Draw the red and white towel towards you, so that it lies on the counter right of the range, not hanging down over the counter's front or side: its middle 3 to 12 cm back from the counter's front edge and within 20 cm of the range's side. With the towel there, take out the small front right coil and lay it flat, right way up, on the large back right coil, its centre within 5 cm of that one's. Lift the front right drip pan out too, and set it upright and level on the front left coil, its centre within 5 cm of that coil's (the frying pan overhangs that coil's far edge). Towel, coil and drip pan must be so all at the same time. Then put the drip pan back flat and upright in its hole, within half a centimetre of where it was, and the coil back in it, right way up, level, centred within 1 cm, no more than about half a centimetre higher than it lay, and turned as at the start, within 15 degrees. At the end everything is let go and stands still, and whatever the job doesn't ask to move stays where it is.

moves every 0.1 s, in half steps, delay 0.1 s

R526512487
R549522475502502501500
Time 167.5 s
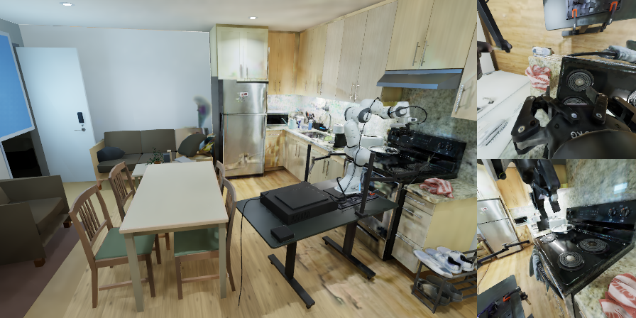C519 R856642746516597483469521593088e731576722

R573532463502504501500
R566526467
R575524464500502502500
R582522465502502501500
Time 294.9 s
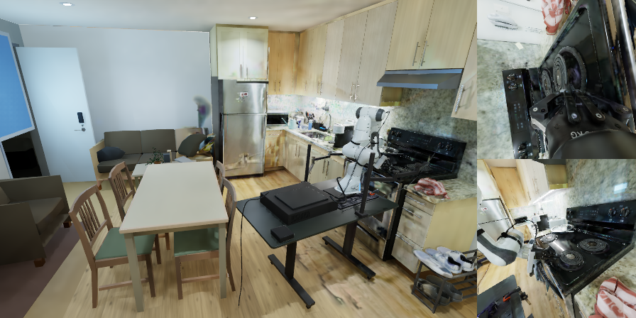C519 R863708778589542485459591510008e767578744

R497502486498498507493
R497500488
R498498490
R500496492
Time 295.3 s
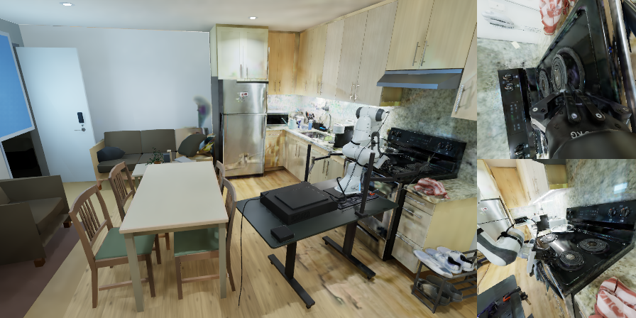C519 R863709777588545486456589509008e767578744

R500496492
R500494494
R500494494
R500494494
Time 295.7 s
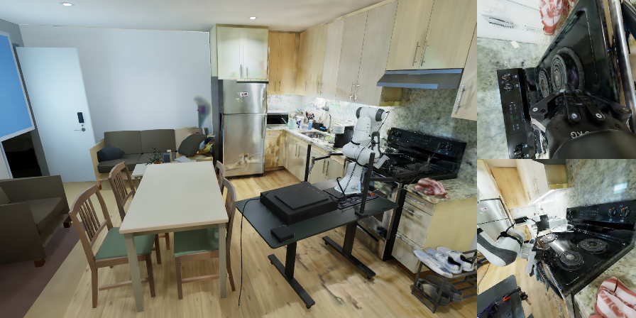C519 R862709777588546486455589508008e767578743

R501494496
R501494498
R502494500
R502494500
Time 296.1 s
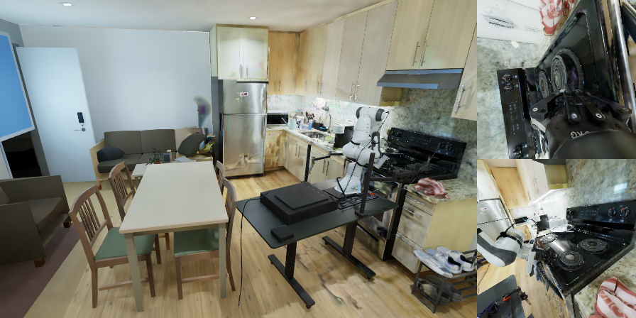C519 R862709776588546486455589508008e766578743

R504496499502502500514
R504498501500502502500
R504500501501502506508
R505504503502502510506
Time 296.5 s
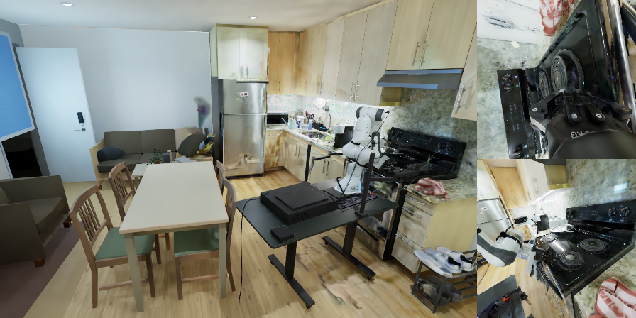C519 R862709775588546485455589508019e766578742

R506504509503500514500
R509504510502500514500
R510504514502500516506
R510504516502500516506
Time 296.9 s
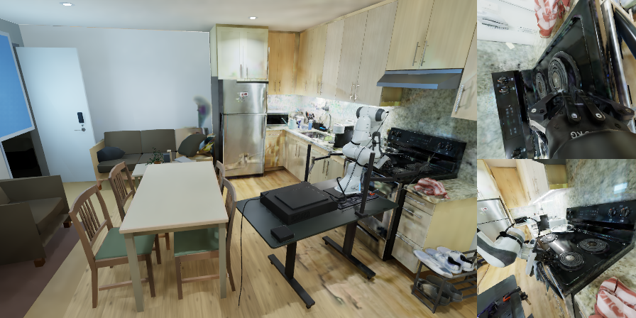C519 R861711774585551486450586510017e766577741

R503500520501498512505
R493500522501498510500
R479494524501498512500
R467488525502498514500
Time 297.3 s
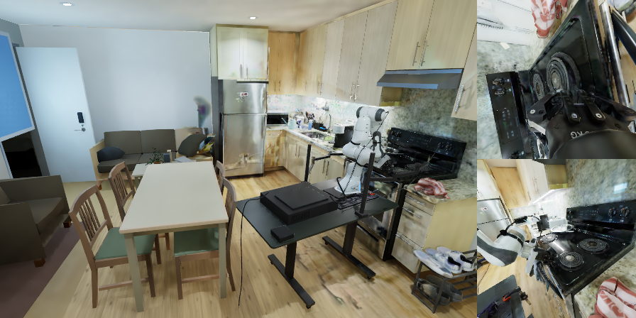C519 R861711774582555486446583511022e764577739

R473472523504498526500
R483458521507498535500
R502452514509496545500
R521448509510496547500
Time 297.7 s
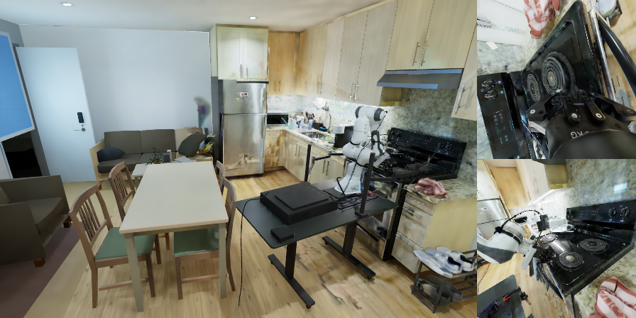C519 R857708775572568486433573514022e760576735

R541460508510494549500
R552474509510494549500
R557488512510494547500
R548498517509492535500
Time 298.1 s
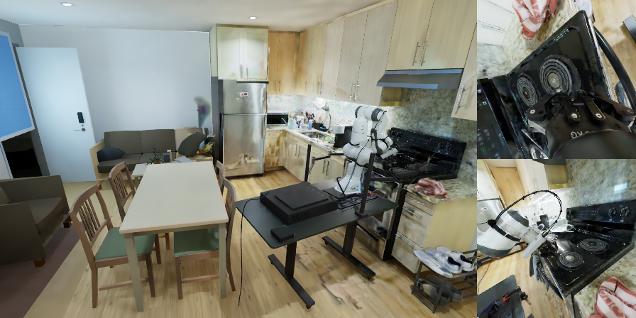C519 R861702773552585490417553519022e757575729

R552504518507492535500
R551512516506492538500
R546514519504492532500
R552514520503494536500
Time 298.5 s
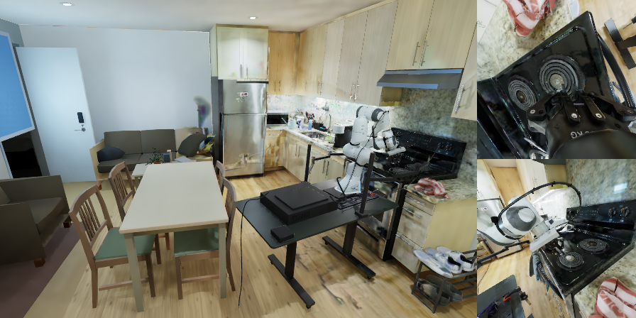C519 R867700771537593496409537520022e759575730

R552520518503494543500
R556524519502494549500
R549524523499494537500
R546532527498492533500
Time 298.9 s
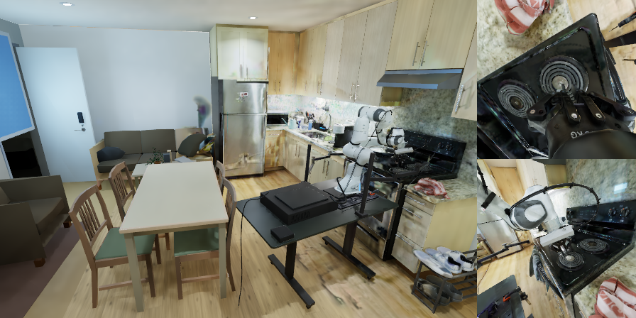C519 R873700769519598500404518521022e765576733

R537540530500494531500
R532542529500494531500
R531538525501494527500
R529534524500496523500
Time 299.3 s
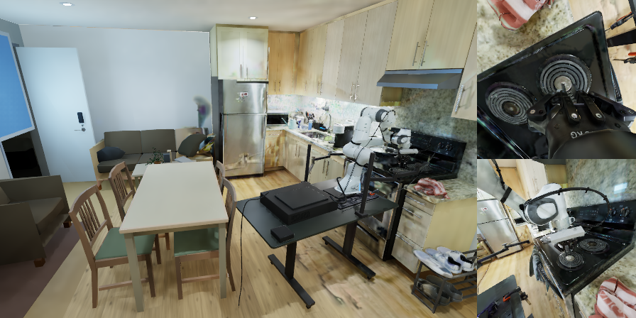C519 R876703770507600501402507520022e772579737

R522534523498496517500
R517534525499496513500
R513536526499496511500
R508534525498496509500
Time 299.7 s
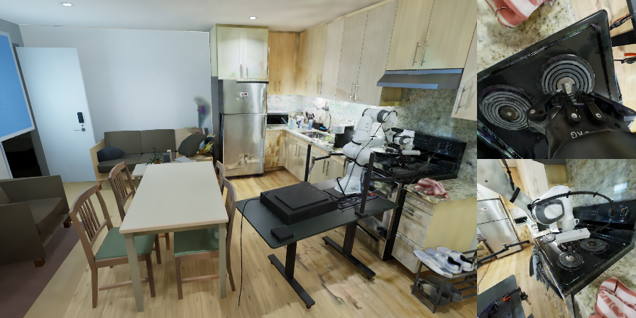C519 R878706770503600502402503520022e776580740

R508528525500496508500
R507522527500496506500
R507518527500496506500
R507518527500496506500
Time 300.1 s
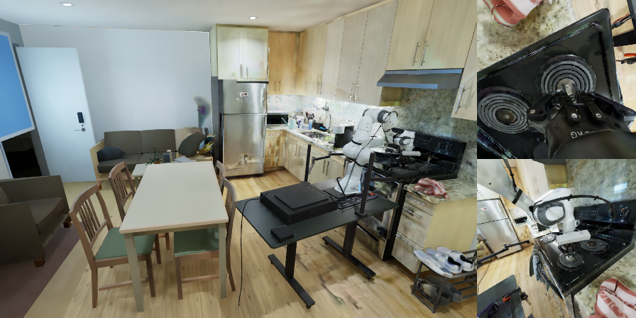C519 R878707769502600501402502520022e777581741

R507518527500496506500
R506516523500496506500
R504512517
R502506510
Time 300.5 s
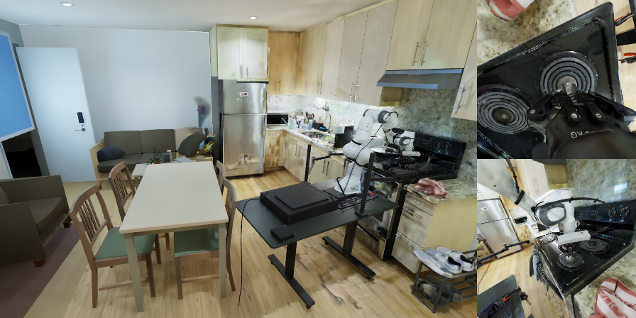C519 R879709772500600501402500519022e779582742

R501502504
hold
R498494499
R496496499
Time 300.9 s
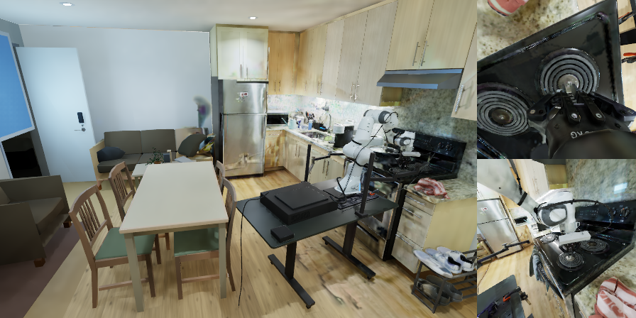C519 R879710773499600501402499518022e781583743

R495496497
R495496497
R495496497
R495496497
R495496497
R495496497
R495496497
R495498497
R495500497
R495500497
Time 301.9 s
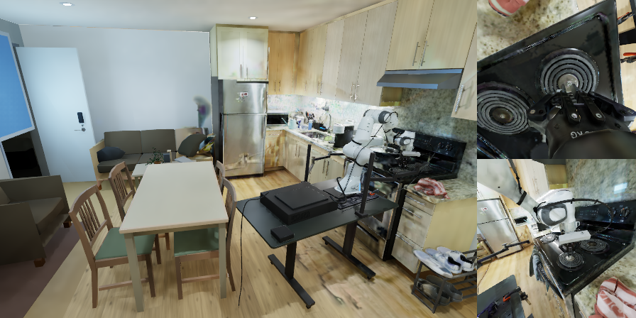C519 R879709773499600501402499518022e780583743

hold
hold
hold
hold
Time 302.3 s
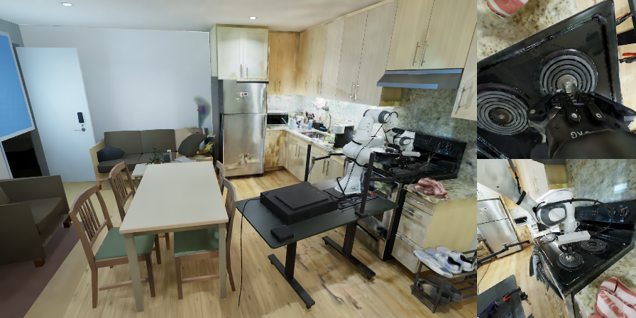C519 R878709773499600501402499518022e780582743

hold
R502506501
R502510501
R502514501
R504518501
R505522503
R507524502
R512522505500504498500
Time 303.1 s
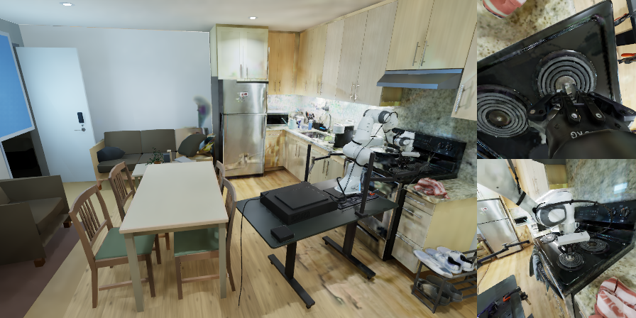C519 R877710772498600501402498518022e780582743

R517522510501508496500
R520520513501510496500
R522520515501514496500
R522518513499512496500
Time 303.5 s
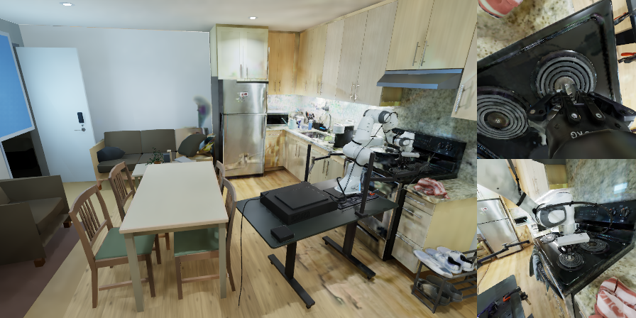C519 R877711772498600501402498520022e780583743

R522516513499510496500
R522516513499506496500
R522514513499506496500
R522514513499506496500
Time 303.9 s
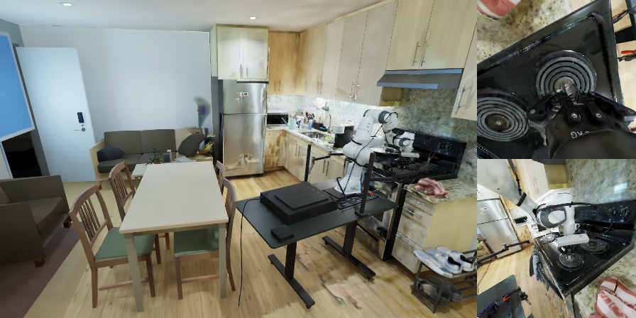C519 R877711772498600501403498522022e780583743

R519514512
R515512509
R512512505
R507512504
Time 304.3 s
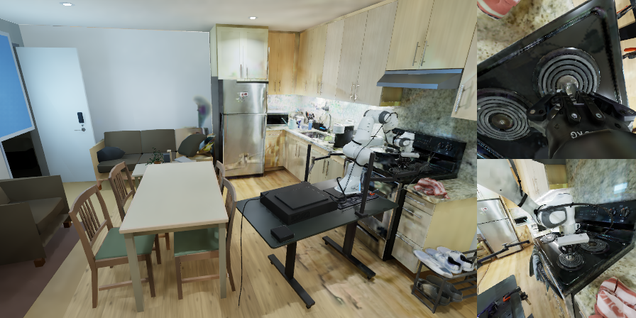C519 R879712773499600501403499524022e781583744

R505512503
R502512501
R502512501
R500512502
R501514504500504500500
R504514507500510500500
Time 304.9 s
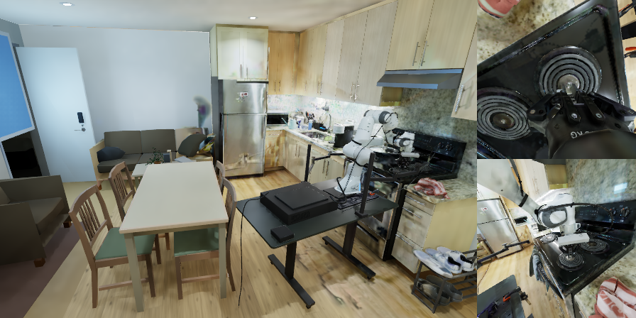C519 R879712774499600501403499525022e782584744

R501518506500510500500
R500522506500510500500
R495524503500506500500
R492528502
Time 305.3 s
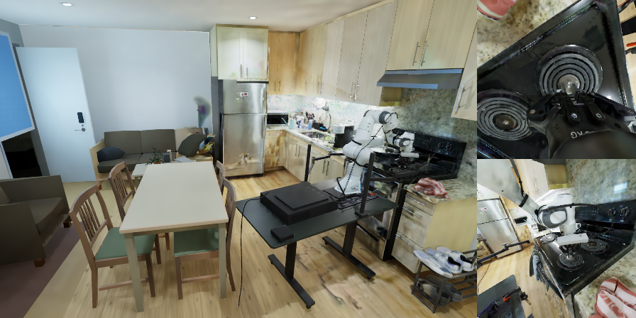C519 R880712774500600502405500530022e782584745

R489528499
R489526499
R489524499
R489524499
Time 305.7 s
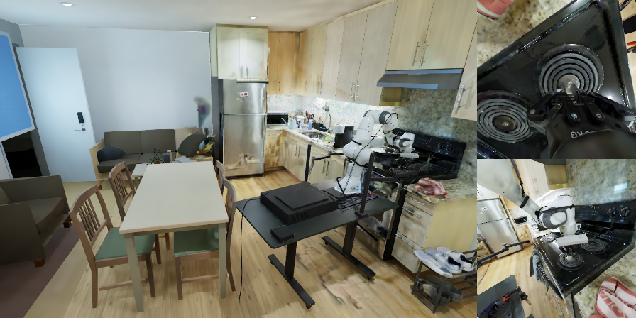C519 R880713775500600501405500530022e782584745

R489524499
R489524499
R489524499
R489524499
R489524499
R489524499
R489524499
R489524499
R491502498
R494478500
R500452506500500500540
R503426512500498500540
R513396534499492502540
R520376553497486505540
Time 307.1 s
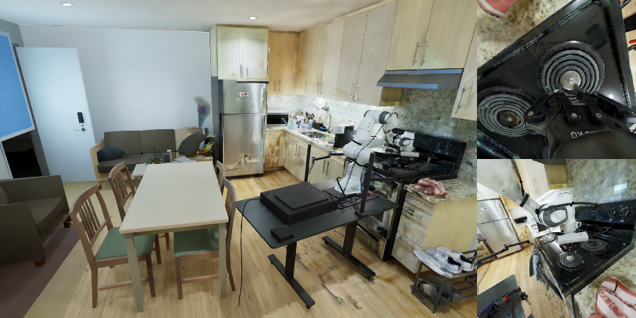C519 R883708777501600503405501530041e782584745

R528368569497482503540
R536372577497480503538
R537396573495482503530
R540422566493484504522
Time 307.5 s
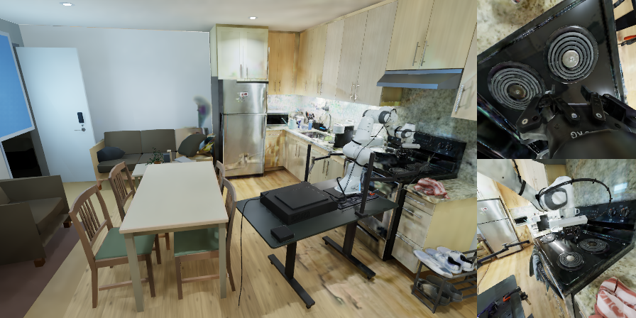C519 R888690791502600505403500523075e781584747

R543444561493486504513
R532470537491488504505
R535478541491490504500
R537478548493490504500
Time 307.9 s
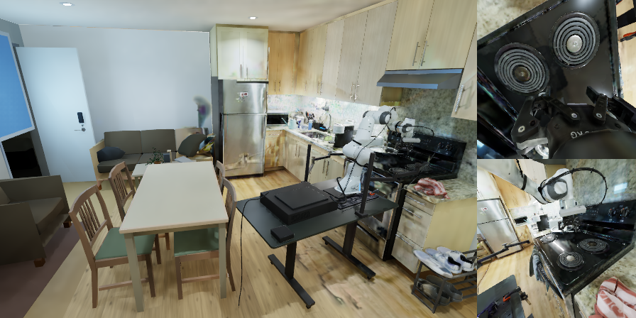C519 R893684801501600504402501518088e785587751

R543474561493490504500
R532476545493492504500
R536478551495492503500
R539478554495492503500
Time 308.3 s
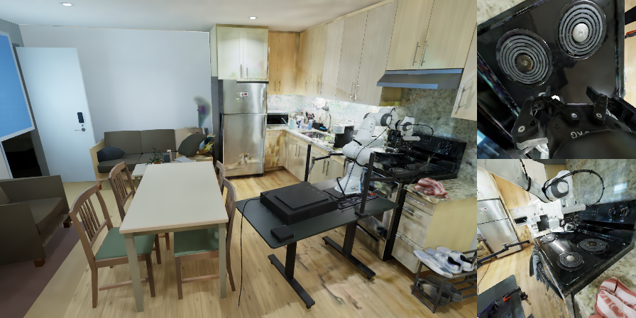C519 R898682810501600503401501514088e791592756

R542474559495494503500
R535478549495494503500
R532480543495496503500
R528482536495496505500
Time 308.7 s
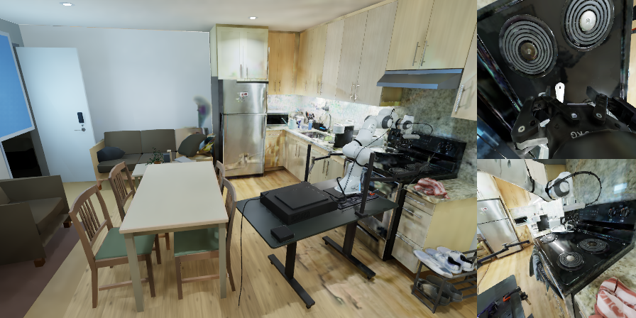C519 R903680819501600503401501511088e796599761

R524480531495498505500
R523480527
R520480522497498503500
R517480516
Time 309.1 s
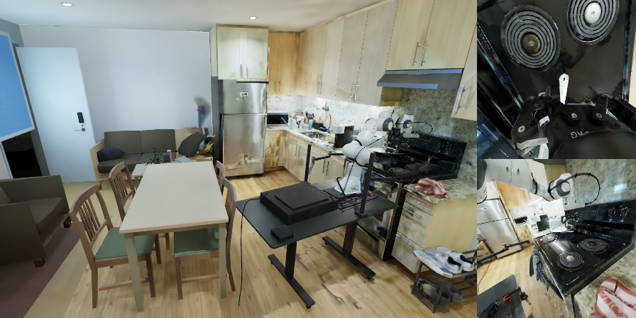C519 R906680825501600502400500509088e800605764

R513482511
R510480508
R508480508
R508482506
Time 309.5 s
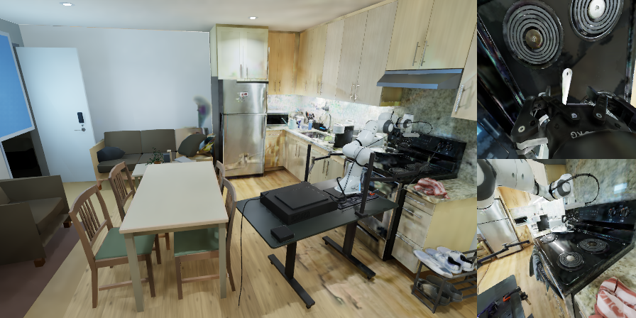C519 R908679828501600502400501508088e803609766

R505482503
R503484497
R500484492
R499484490
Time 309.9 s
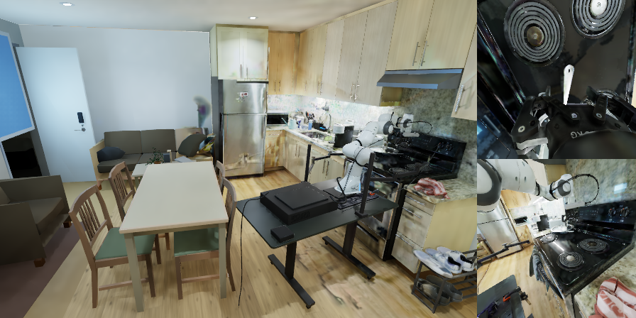C519 R909679830501600502400501508088e804611767

R497484488
R497484486
R499486488
R499490490
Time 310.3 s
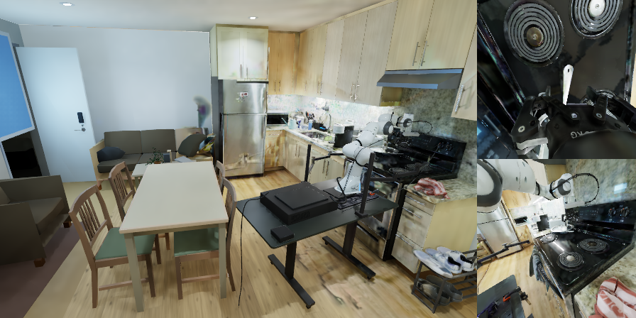C519 R909678829500600501400500508088e804612768

R500496494
hold
hold
hold
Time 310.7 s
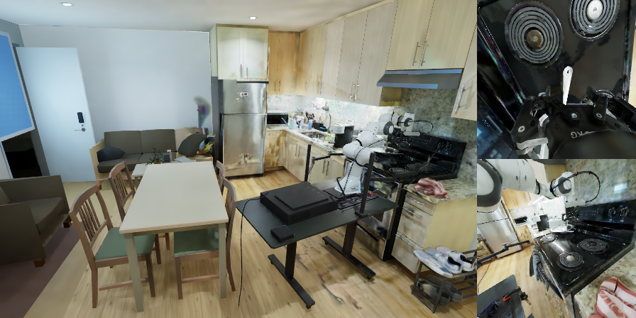C519 R909677828499600501400499509088e805612767

hold
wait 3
R487524499500498500500
R473550499500496500500
R467568500
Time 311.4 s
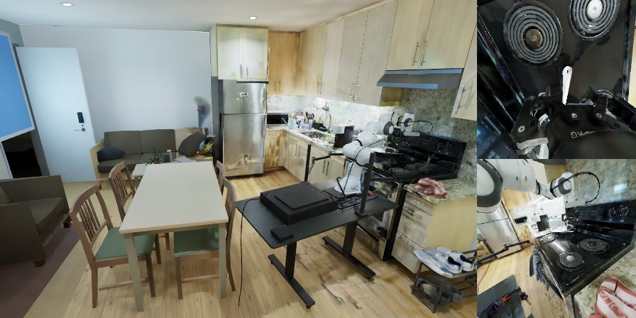C519 R908679829498600501400498509088e805612767

R465574499
R467562494
R473550492
R475540490
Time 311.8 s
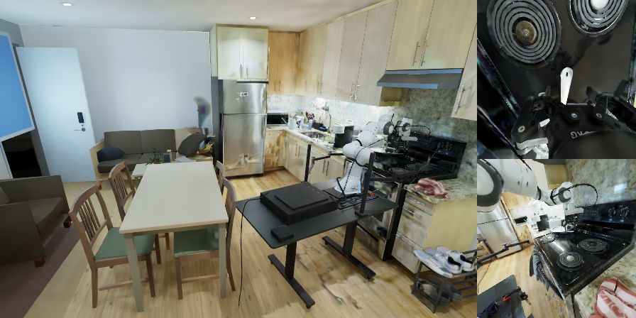C519 R905691830497600501400497508088e804611767

R473536490
R465524492500502494500
R457512494500504494500
R449500494499508494500
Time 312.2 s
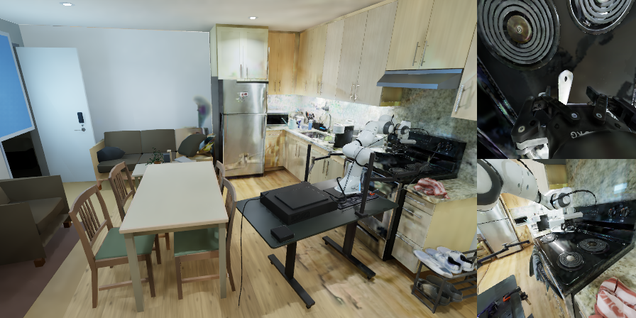C519 R903697830497600501400497508088e802609767

R445492493499510496500
R445490493499510496500
R446492491501510496500
R450494490501510496500
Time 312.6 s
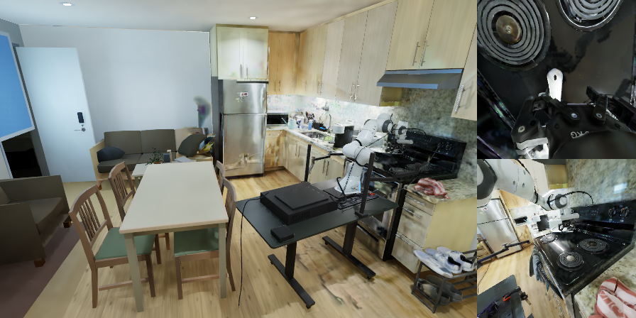C519 R897697831497600501401497513088e799606767

R452494490501512496500
R462494489499508496500
R464496489499508496500
R466496490499508496500
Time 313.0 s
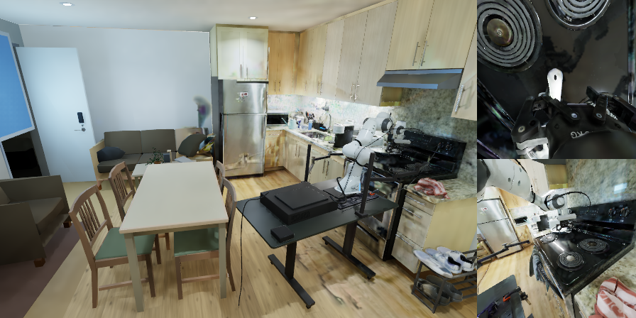C519 R893696832497600501401497517088e797603766

R468496489500508494500
R468496489500508494500
R466496490501508496500
R466496490501508496500
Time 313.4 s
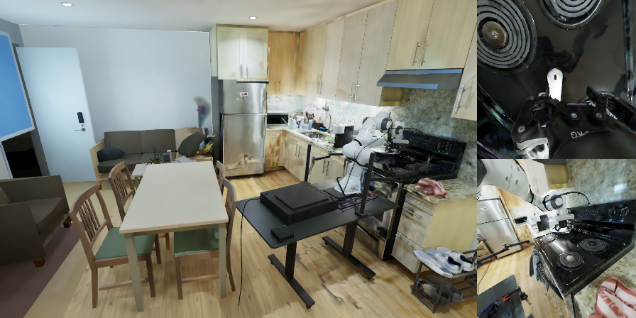C519 R890696833498600501402497520088e795601766

R472496488501506496500
R478496487
R484496486
R486496487
